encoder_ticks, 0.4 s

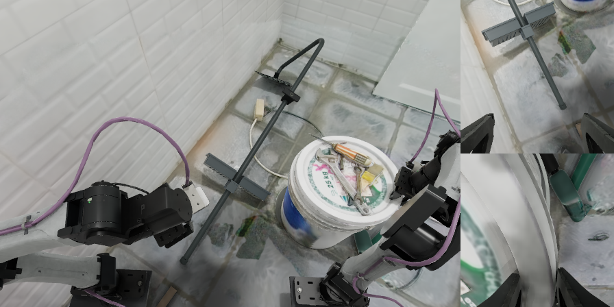R joints -41 98 87 -84 -4 -10, 225 -491 364, -3 11 -99, -52 -85 -8, 25. L joints -76 66 77 -75 -22 -11, 122 93 471, 47 -29 -83, -80 -55 -25, 66. Camera -108 -19 1077, 55 1 -84, 4 -100 2
1582,3164,3041,1090,2006,1934,25,1189,2800,2921,1194,1795,1924,66

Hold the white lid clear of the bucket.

1589,3138,3075,1078,1909,1931,0,1189,2800,2921,1194,1795,1924,65
